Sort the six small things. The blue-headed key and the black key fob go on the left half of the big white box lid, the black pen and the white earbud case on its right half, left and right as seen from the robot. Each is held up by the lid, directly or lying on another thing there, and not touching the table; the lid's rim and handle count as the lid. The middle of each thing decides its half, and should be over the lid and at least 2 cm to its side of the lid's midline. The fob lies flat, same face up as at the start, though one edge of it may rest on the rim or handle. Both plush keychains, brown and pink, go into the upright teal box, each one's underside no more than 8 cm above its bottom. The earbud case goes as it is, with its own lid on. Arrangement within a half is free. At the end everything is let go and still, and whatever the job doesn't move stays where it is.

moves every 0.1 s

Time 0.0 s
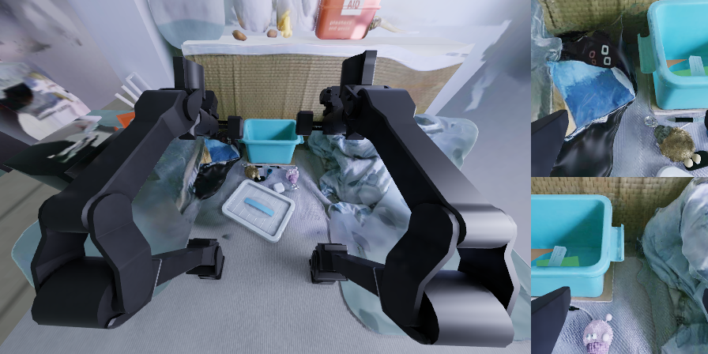C551 R543570355502562578600502496086 L461576359500569573600503497087

L504508501498498499491
L508517501495496498492
L516534502491491497500
L521544503488488496500
L525553503486486496500
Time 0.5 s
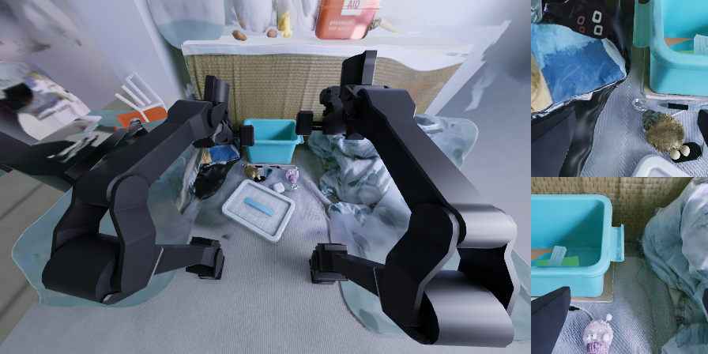C551 R543570355502562578600502496086 L468591360495578562600499508078

L526555503485486495500
L527554503485487495500
L526552504486486495500
L522542503489488496500
L518534503491491497500
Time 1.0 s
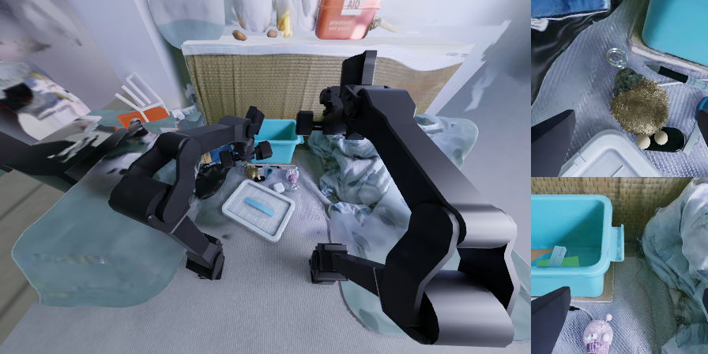C551 R543570355502562578600503496086 L481616360490591541595496531078

L513524502493494498500
L510518501495495498500
L505508501498497499500
L501502501
hold
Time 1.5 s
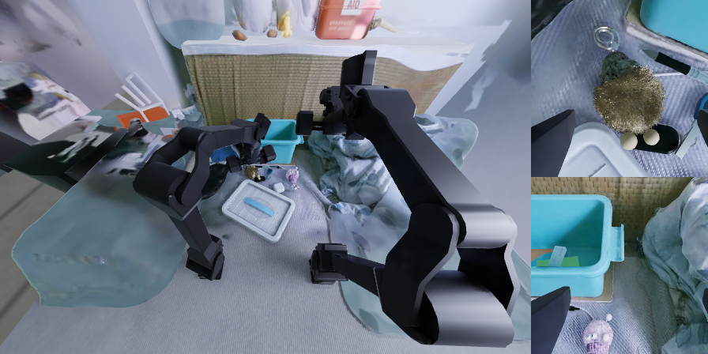C551 R543570355502562578600503496086 L484622360490593534593497536078

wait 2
L499509503
L498518506500501501500
L497527508
L497530510
L498525507
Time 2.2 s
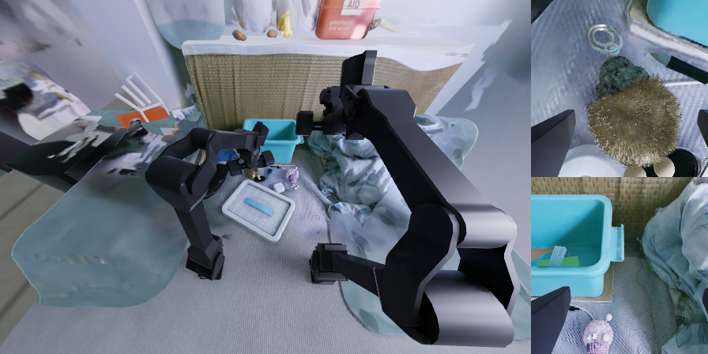C551 R543570355502562578600503496086 L483632364489593535593498536078

L499519505
L499509502501500500460
L499503501501500500460
L500501500500501500462
L500499500500500500484
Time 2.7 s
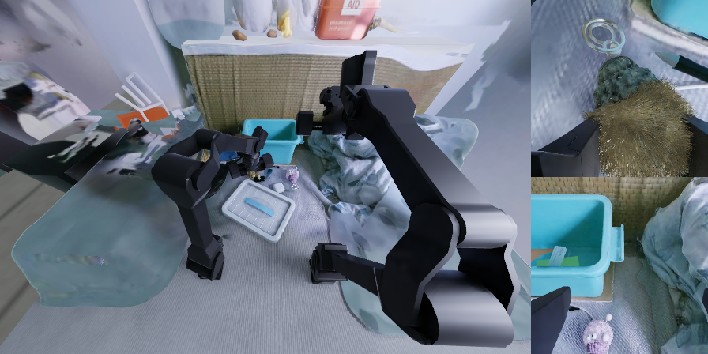C551 R543570355502562578600503496086 L483636364489593535594498535037

L500499500500500500489
L500500500500500500489
L500500500500500500489
hold
L500489497500501500490
L500478495
L501459491501504499490
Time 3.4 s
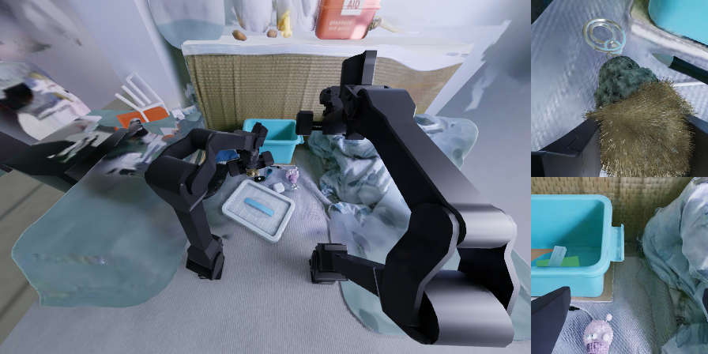C551 R543570355502562578600503496086 L483630363490593535594497534037

L502447488501506498490
L506438487502508497490
L509436486502509497490
L516435492503512496490
L519435499504514496490
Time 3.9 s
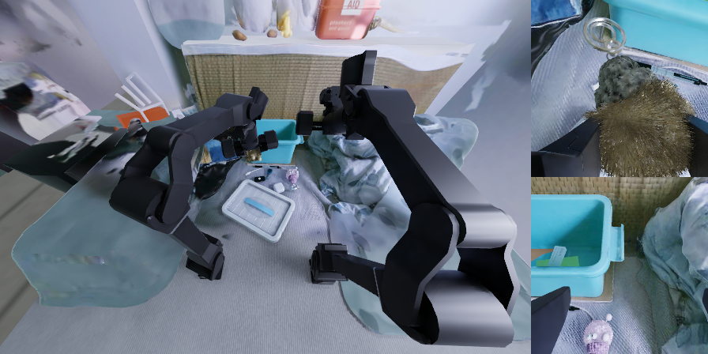C551 R543570355502562578600503496086 L488599359501592540598491518037

L525455525505516495490
L529474547506516495490
L529494560505514495490
L528501562505513495490
L523505553504511496490
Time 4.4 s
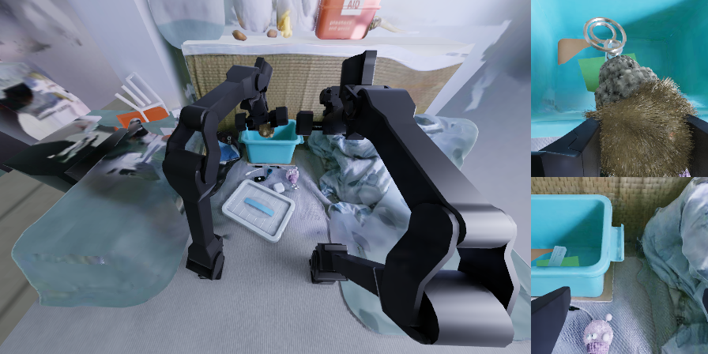C551 R543570355502562578600503496086 L501591383520587545598482493037

L519505546504509497490
L514503532503506498490
L509502522502504498490
L504501510
L501500503
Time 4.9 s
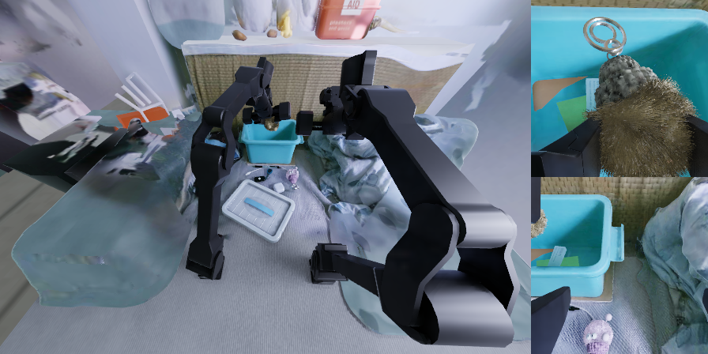C551 R543570355502562578600503496086 L506593396526585546596479484036

hold
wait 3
L502509501497499500490
L504519503495499499490
L509536505491499497490
L513550506488498496490
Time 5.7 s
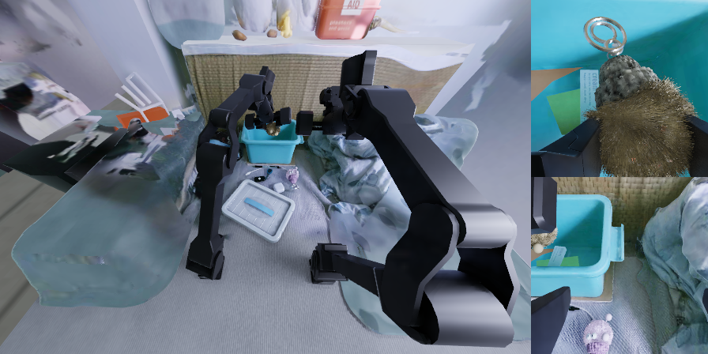C551 R543570355502562578600503496086 L509603397528588539596475487036

L516552506488501494490
L517550505489503493490
L516542504491504492490
L514536504492504493490
L510527503494503495490
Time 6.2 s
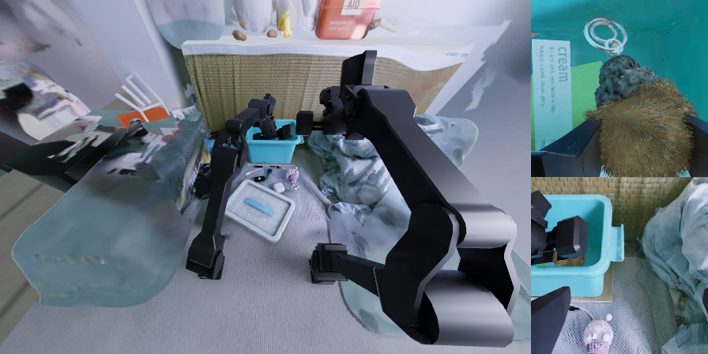C551 R543570355502562578600503496086 L516625398539589522592462489036

L507519502496502497490
L504508501498501498525
L501502501499500499525
L500499500500500500517
hold
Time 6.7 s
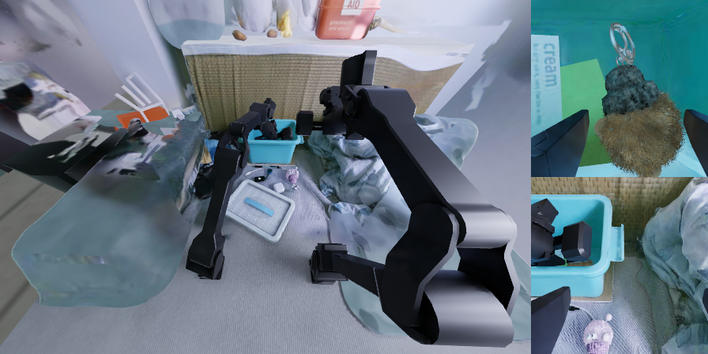C551 R543570355502562578600503496086 L518629398542589519591460489060

hold
hold
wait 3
R508497496498502500495 L497491499502499501500
R515494492496505501495 L493482498504498503500
R529490484491510502500 L488465499509496505500
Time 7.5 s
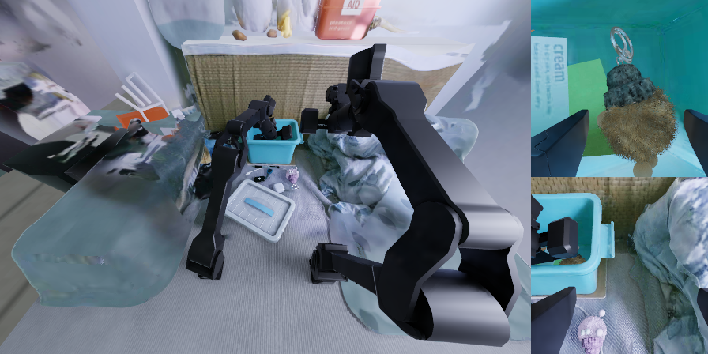C551 R548568353505565576599503490080 L515624398539589523592463489060

R539486478488513502500 L484453499512495507500
R544483474486514502500 L482444500514494507500
R544483474486514503500 L481439500516494507500
R538485478488513503500 L482449482513496508486
R532488482490511502500 L485460464510499509486
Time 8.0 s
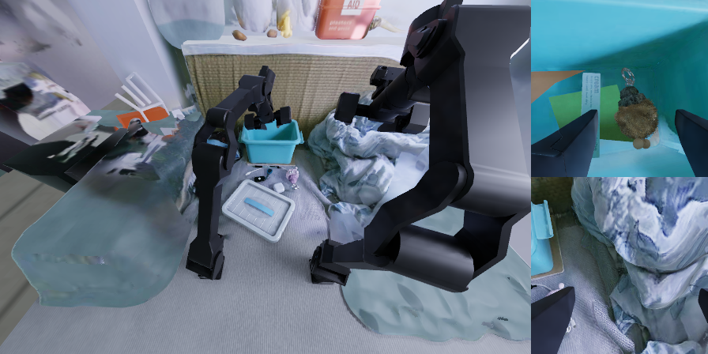C551 R568559342518580557594503466080 L507597394525585546597478489046

R521492488493507501500 L490480447505502509500
R516494491495505500500 L494496439501505508500
R507498496497502500500 L496520443500507509500
R502500499 L496535451501507509500
L496551470502507509500
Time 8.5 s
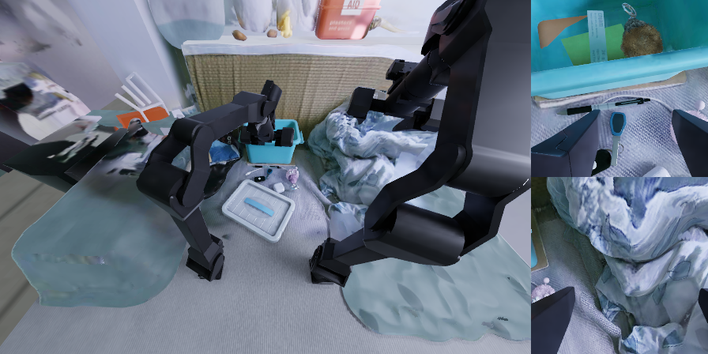C551 R573557339521584551592501461080 L504602368517587547597493478045

L496558486503507508500
L498552496503506506500
L499543499503504504500
L499530500502503503500
L499522500501502502500
